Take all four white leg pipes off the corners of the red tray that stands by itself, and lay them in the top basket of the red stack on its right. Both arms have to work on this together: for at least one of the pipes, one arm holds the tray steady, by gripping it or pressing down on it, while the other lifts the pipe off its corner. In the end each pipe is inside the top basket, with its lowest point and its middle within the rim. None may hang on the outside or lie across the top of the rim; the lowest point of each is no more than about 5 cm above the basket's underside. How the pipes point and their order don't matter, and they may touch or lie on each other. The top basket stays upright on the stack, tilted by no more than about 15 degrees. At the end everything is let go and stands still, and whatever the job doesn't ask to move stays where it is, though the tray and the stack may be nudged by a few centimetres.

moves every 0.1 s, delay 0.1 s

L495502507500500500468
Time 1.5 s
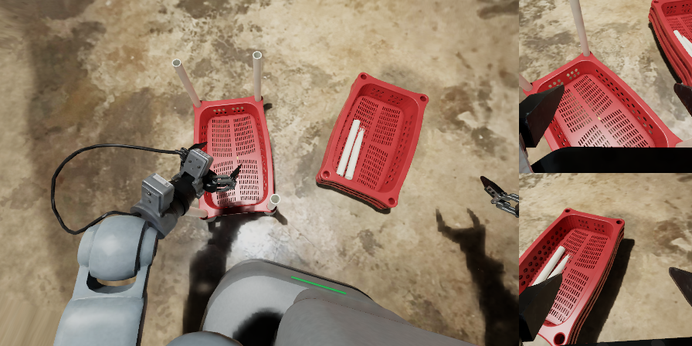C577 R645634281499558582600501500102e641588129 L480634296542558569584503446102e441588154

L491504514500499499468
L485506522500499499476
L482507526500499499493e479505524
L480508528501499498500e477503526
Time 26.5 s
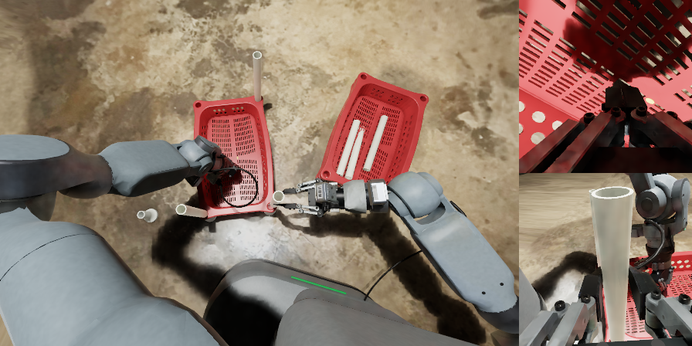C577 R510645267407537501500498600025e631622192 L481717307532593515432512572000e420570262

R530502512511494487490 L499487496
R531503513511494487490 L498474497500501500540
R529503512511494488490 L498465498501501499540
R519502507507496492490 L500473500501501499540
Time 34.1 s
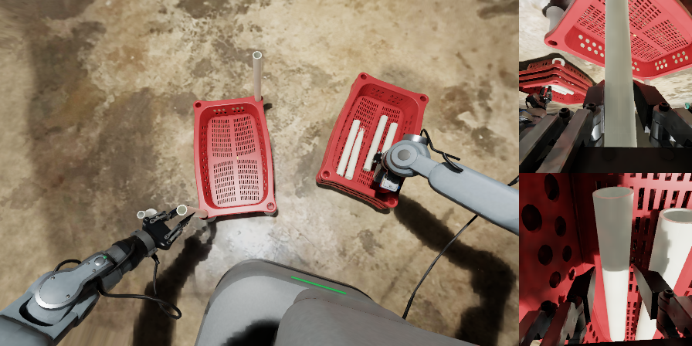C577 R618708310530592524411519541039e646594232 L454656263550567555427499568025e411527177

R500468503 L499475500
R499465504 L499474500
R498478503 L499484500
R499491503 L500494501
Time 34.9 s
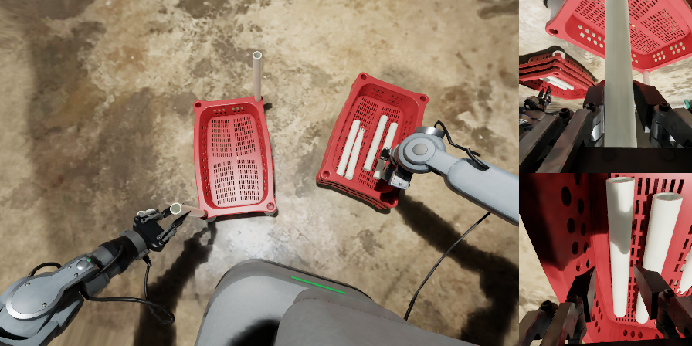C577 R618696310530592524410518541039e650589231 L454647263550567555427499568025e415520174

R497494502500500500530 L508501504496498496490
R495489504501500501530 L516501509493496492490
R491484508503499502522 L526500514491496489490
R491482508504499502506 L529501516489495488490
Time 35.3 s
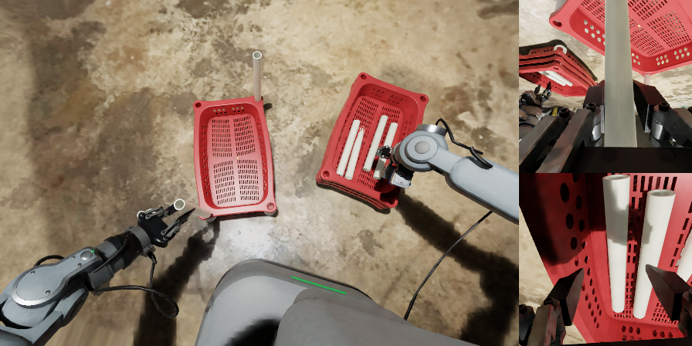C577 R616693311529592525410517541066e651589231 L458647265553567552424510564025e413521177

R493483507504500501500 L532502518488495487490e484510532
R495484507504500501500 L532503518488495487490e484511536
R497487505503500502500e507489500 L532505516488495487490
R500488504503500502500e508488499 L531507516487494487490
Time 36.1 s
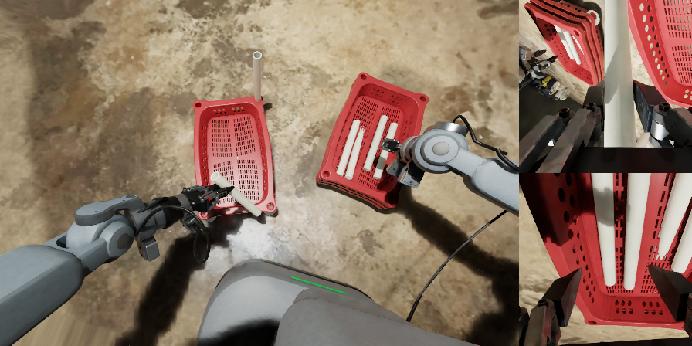C577 R615683314525591534409509541069e656583229 L483651279569560540428559537025e403533202

R505493502504500503500 L529511514487492489490
R506494501504500502500 L529511513487492489490
R505495500503500502500 L529510514488492490490
R504496500503500502500 L530510513488491490490
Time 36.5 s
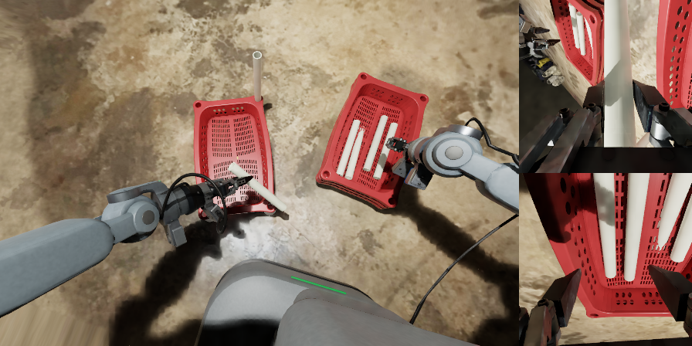C577 R617680315522590539409504542069e659581225 L495654285574555539436575515025e401539220

R506496499503500502500 L530510512487491490490
R505497498503500503500 L530510511487491491490
R506497499503500503500 L530509512488490491490
R506497499503500502500 L531509511489489491490
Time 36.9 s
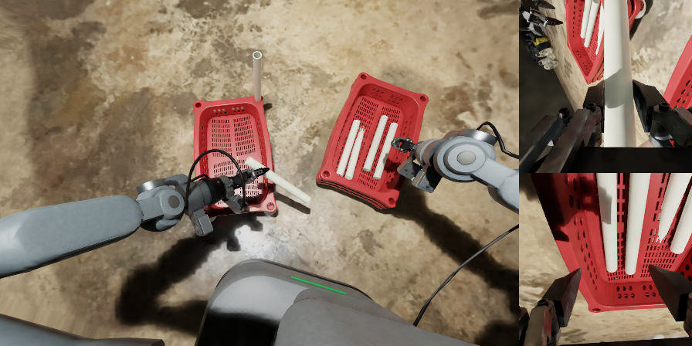C577 R619678315519588543409499542069e662580221 L508658291576551540448585491025e404545237

R507497498503500502500 L530510509488489491490
R506497498503500503500 L530511507488489491490
R507497498503501502500 L530510508489488492490e516523529
R507497499503501502500 L531510508489488492490e516525524
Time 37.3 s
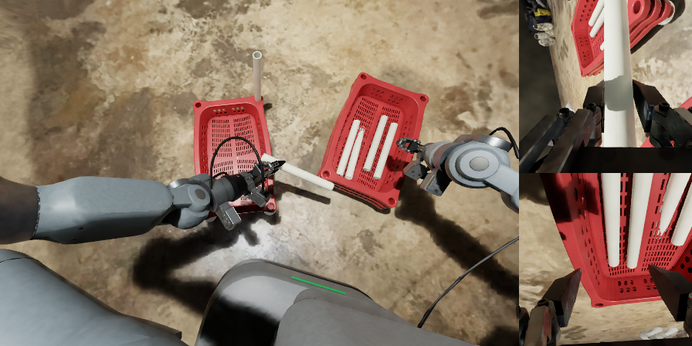C577 R622676315516587547409494542069e665578216 L520661296575548546464587468025e411552254

R505498498503500502500 L532509507489487492490
R507498498503500502500 L533509508490487492490
R506498497503500502500 L533509507490487491490
R507498498503500502500 L533509507490487491490
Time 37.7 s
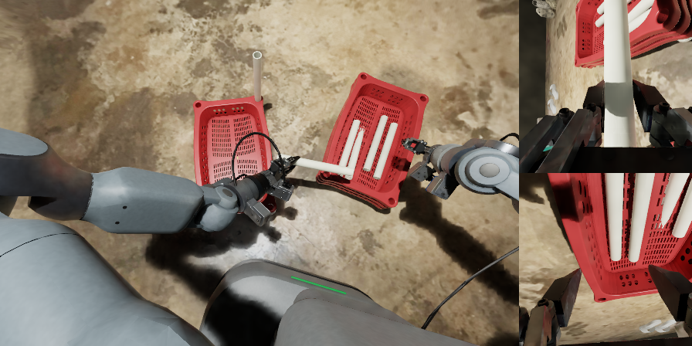C577 R625675314514585550410490542069e667577212 L532665300571547553483584448025e419562264

R506498498503500502500 L531510508490487492490
R506498498503500502500 L532509508491486492490
R506498498502500502500 L531509508491486493490e521536504
R506498498502500502500 L532509506490486493490e521537500
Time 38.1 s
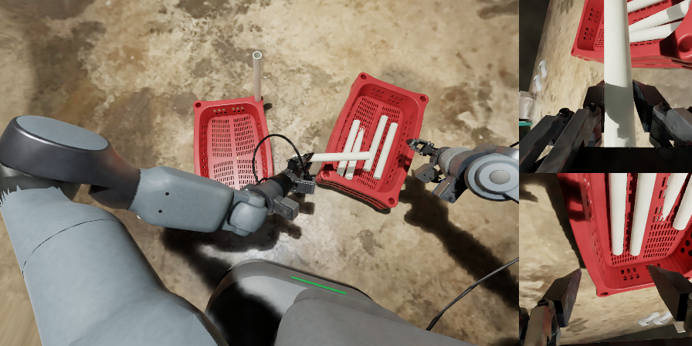C577 R628674314512583554410486541069e669575207 L544669304564547560504576435025e428575270

R505498499503500502500 L531509508490485492490
R505499498 L532508508491485492490
R505499497502500501500 L530509508491485493490
R504499498 L530509508490485492490
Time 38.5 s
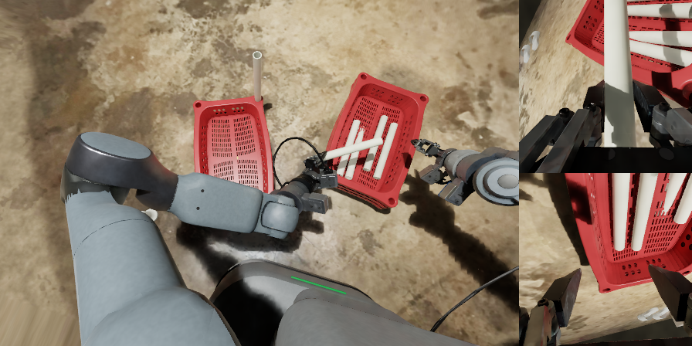C577 R631672314510582557410483541069e671573204 L556673306556550566527564428025e438589270

R504500498502500501532 L529510508490485492490
R503499499502500502532 L528510509491485493490
R503500498501501501523 L528510509491485494490
R502500499501500501507 L528510509490485494490
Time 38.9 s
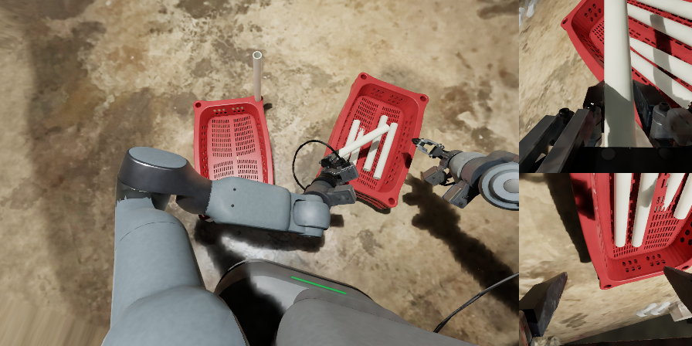C577 R633672313509580559411480541097e672572201 L568678309546555570549550428025e451602268

L528511508490485493490
L527511508490484493490
L525513508490484494490
L525514509490484494490
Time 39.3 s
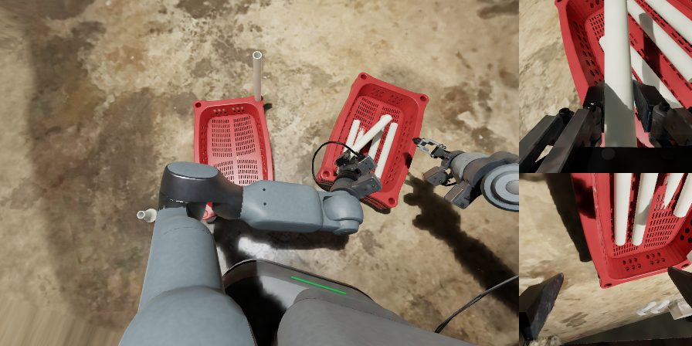C577 R633672313508580559411479540100e672572201 L579682311537561570568533435025e465612264

L524517508490484494490
L523519508489485494490
L521524507490486495490
L518526508491486496490
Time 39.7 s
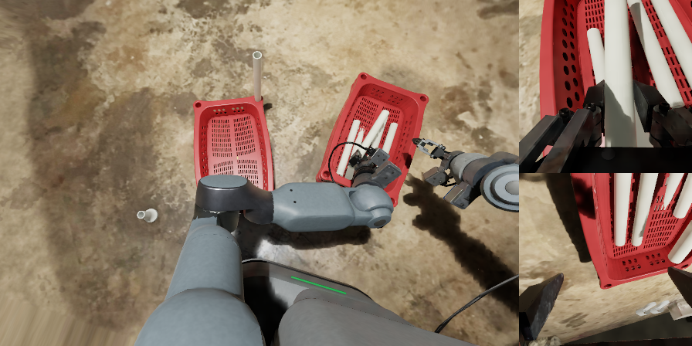C577 R633672313508580559411479540100e672572201 L590689313528569567583517447026e480619259

L513532504493489497490
L508533505495492498490
L501533502497496500490
L499528501
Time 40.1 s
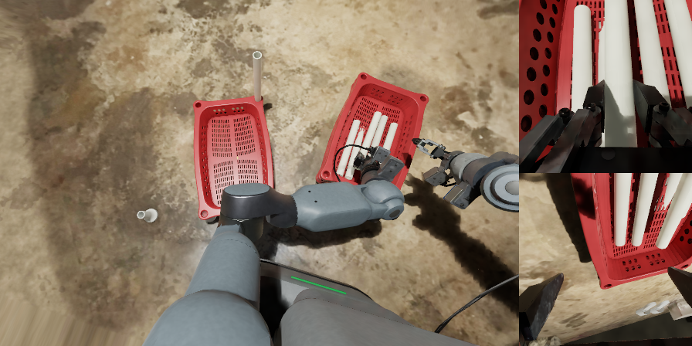C577 R633672313508580559411479540100e672572201 L596700315523574564590508458026e492622255

L498521501
L499516500
L500508500500500500515
L500503499500500500515
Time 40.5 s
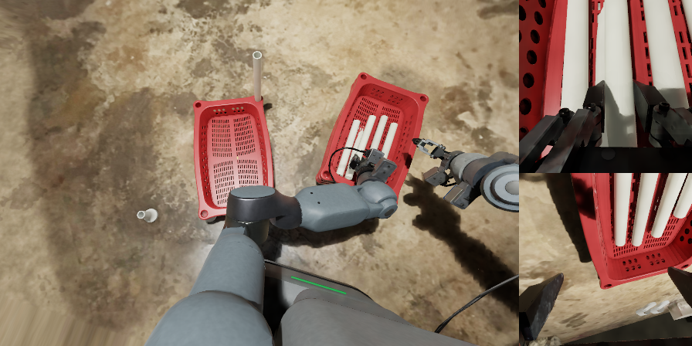C577 R633672313508580559411479540100e672572201 L595707315522574564591509459026e494622254

L501501499500500500513
hold
hold
hold
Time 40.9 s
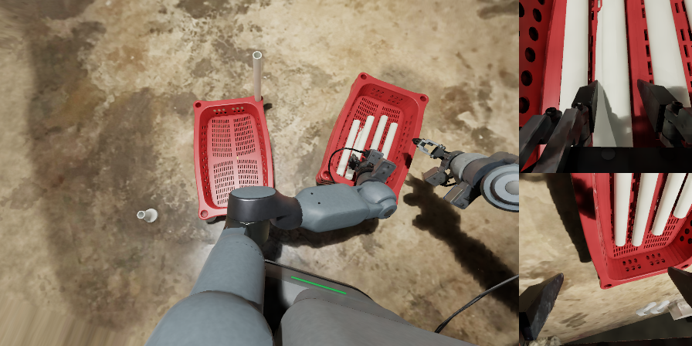C577 R633672313508580559411479540100e672572201 L595708315522574563591508459039e494622254

hold
L501490499
L501482500
L502480500
L501482502
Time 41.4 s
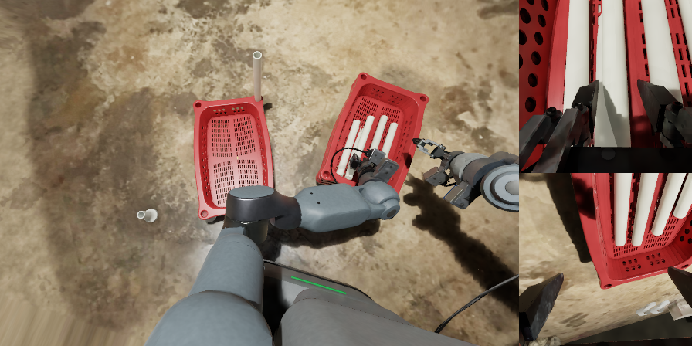C577 R633672313508580559411479540100e672572201 L595704315521574563591509459039e494622255

L501486501e496495509
L501488502e497495510
L501489503
L500491501
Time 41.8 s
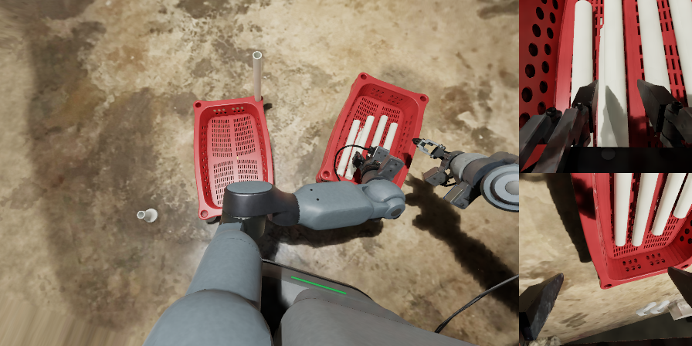C577 R633672313508580559411479540100e672572201 L595699315522574563591508459039e492621257

L500492501
L500492501
L500492502
L500494502
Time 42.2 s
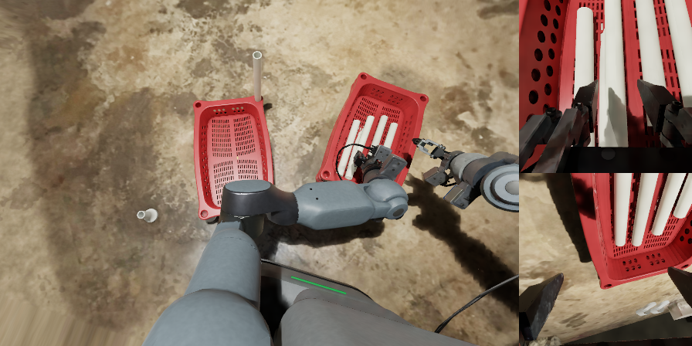C577 R633672313508580559411479540100e672572201 L595697315522574563591509459039e492621258

L500496502e500496507
L499498502e500496507
L500498502
hold
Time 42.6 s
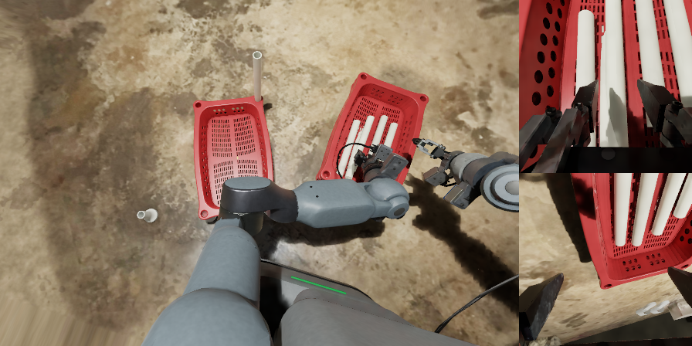C577 R633672313508580559411479540100e672572201 L595696315522574563591508459039e491620259

hold
L489490506502502498531
L479480511503504497531
L471476515503505496522
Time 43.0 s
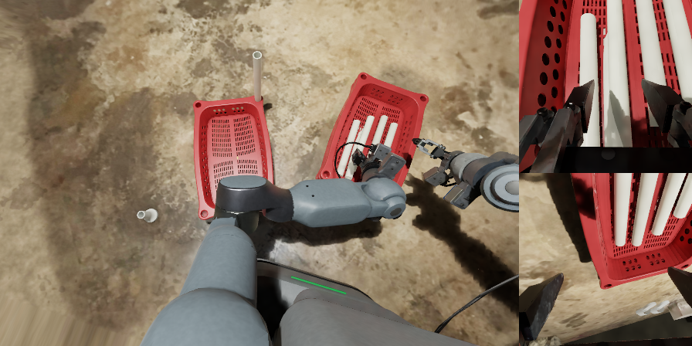C577 R633672313508580559411479540100e672572201 L592694316524573564590508457055e487619260

L475474512503506495506
L473477513503505495500
L474479512503504495500
L473481512503504495500e459489497
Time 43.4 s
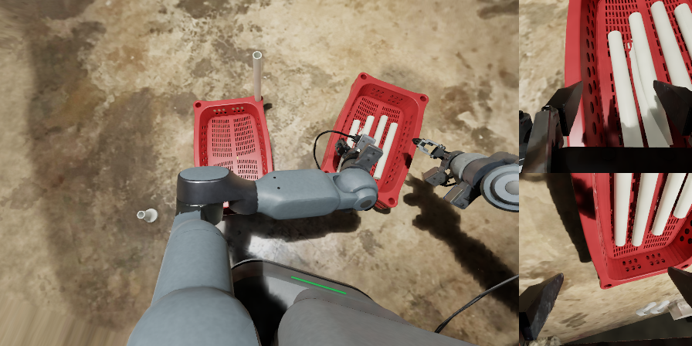C577 R633672313508580559411479540100e672572201 L580685321532569565587505452069e468614263

L473483512502505495500e460488494
L469487511501504496500
L468487512502504497500
L469487511503504496500
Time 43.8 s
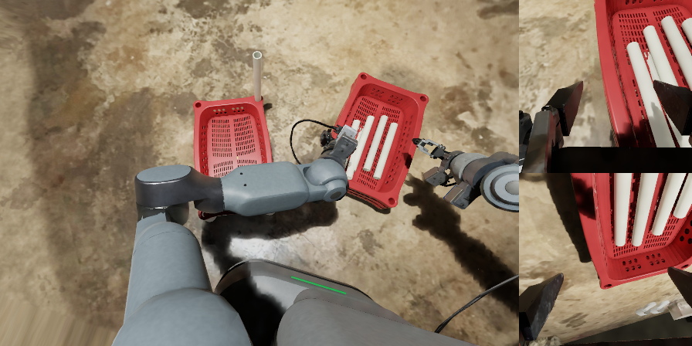C577 R633672313508580559411479540100e672572201 L568680327541565565584501446069e452608262

L469488511502504496500
L468491511502504497500
L468490512502504497500e469482488
L467491511502504497500e470482486
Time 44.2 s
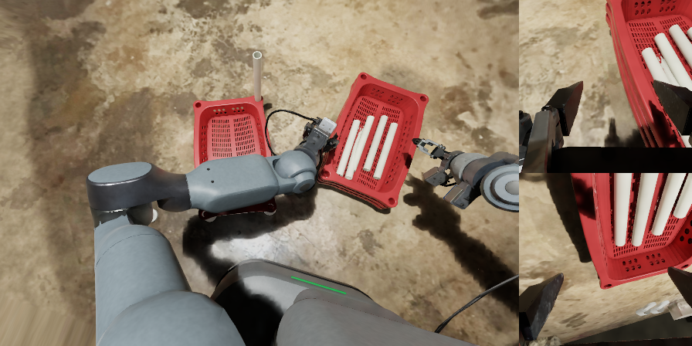C577 R633672313508580559411479540100e672572201 L556675331548560564581498441069e438599260

L466491512502503497500
L466491512502503497500
L467491512502504497500
L466493512502504498500
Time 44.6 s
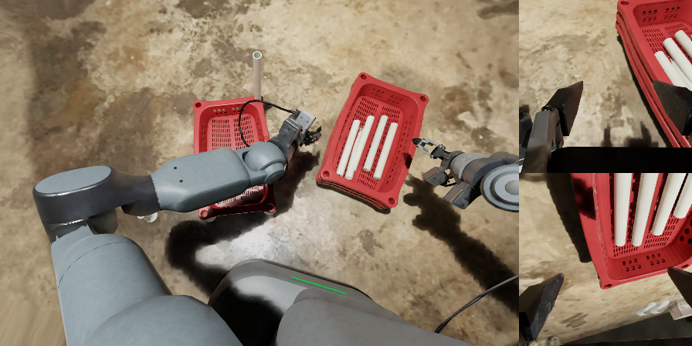C577 R633672313508580559411479540100e672572201 L543671336555556563577496437069e427591256

L465493513502503498500
L465493513502503498500e482483488
L465493513502504498500e484484487
L464493513502504498500
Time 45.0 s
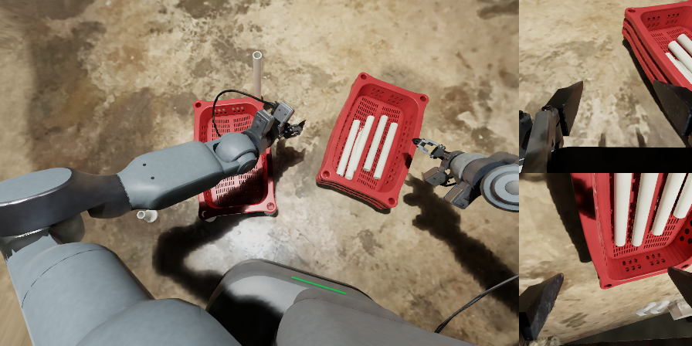C577 R633672313508580559411479540100e672572201 L531668340561552560573495432069e419583252

L463492514503503498500
L464493514503503498500
L465493514502504499500
L464492516502504499500
